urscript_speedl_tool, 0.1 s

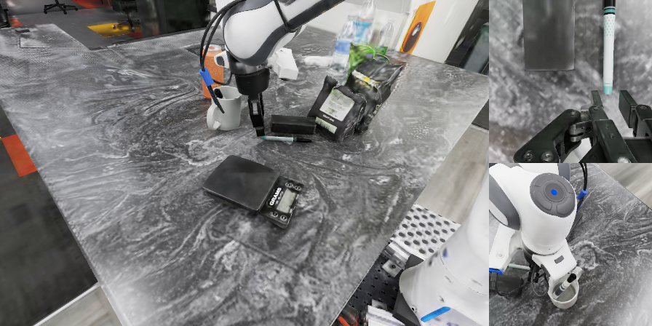R 67 387 594, 25 97 0, -3 0 -100, 24. Camera 420, 4 65 76, 100 -6 0

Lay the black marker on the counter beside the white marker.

speedl(in_tool([-0.008, -0.019, -0.137, -0.09, -0.65, -0.48]), a=5)
rq_move(187)
